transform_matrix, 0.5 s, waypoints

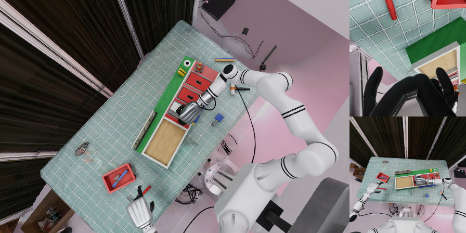R 435 -128 102, 18 2 -98, -17 98 -1, 63, tips -27 82 133, -44 133 153, -31 77 82, -45 76 74, -65 69 67. L 323 277 164, 8 -60 -80, 92 -27 29, 83, tips 26 79 135, 43 149 147, 39 79 96, 49 70 65, 58 73 48. Camera 351 26 1123, 10 -11 -99, -77 -63 -1
right matrix: -0.969 -0.174 0.175 0.435 -0.173 0.985 0.023 -0.128 -0.176 -0.008 -0.984 0.102; gripper: 0.063; thumb: -0.027 0.082 0.133; index: -0.044 0.133 0.153; middle: -0.031 0.077 0.082; ring: -0.045 0.076 0.074; little: -0.065 0.069 0.067
left matrix: 0.389 0.918 0.077 0.323 0.755 -0.270 -0.597 0.277 -0.527 0.290 -0.799 0.164; gripper: 0.083; thumb: 0.026 0.079 0.135; index: 0.043 0.149 0.147; middle: 0.039 0.079 0.096; ring: 0.049 0.070 0.065; little: 0.058 0.073 0.048

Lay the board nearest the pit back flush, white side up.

right matrix: -0.970 -0.170 0.171 0.435 -0.168 0.985 0.024 -0.128 -0.173 -0.005 -0.985 0.107; gripper: 0.078; thumb: -0.028 0.080 0.135; index: -0.043 0.138 0.154
left matrix: 0.389 0.918 0.076 0.323 0.756 -0.270 -0.597 0.276 -0.527 0.290 -0.799 0.164; gripper: 0.089; thumb: 0.026 0.079 0.134; index: 0.043 0.148 0.147
